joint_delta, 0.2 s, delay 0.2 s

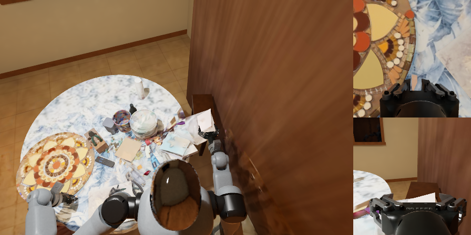R joints -81 79 31 115 8 -25 -6, 548 -226 166, 96 12 -24, 12 -99 0, 102. L joints 139 -45 -87 -94 -7 27 64, 120 625 13, 19 -10 -98, -43 -90 1, 26. Camera -99 4 1314, 52 -2 -85, -3 -100 1

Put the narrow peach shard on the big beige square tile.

L500500501499502502497477
